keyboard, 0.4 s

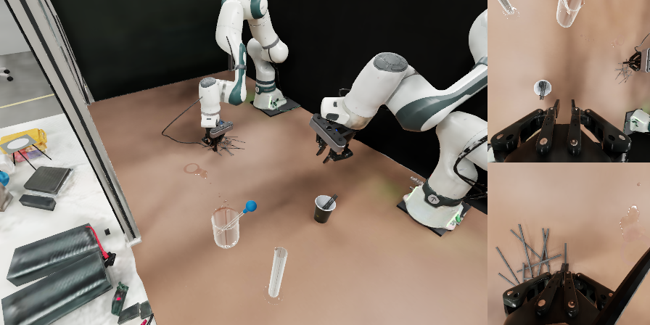R -148 776 1018, 0 100 -1, -77 0 -64, 3. L 262 523 644, -17 95 25, -53 -30 79, 29. Camera 789, 0 65 76, 100 0 0

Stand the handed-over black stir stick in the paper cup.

R> d6 r36 s3 k2 l1 x3 L> a31 f8 w35 i5 j3 x1
